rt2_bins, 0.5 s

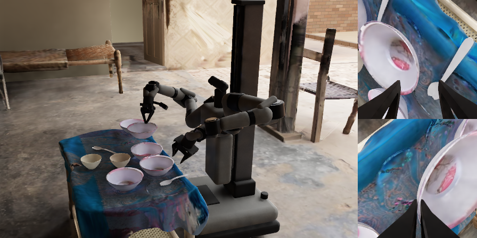R 375 -187 118, 23 44 -87, 40 77 50, 4. L 330 252 97, 32 -38 -87, -55 67 -50, 45. Base. Camera 785 1736 846, -28 -90 -34, -96 29 0

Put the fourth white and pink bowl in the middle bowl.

0 145 184 133 129 128 171 255 128 128 128 128 128 128 128 128 128 128
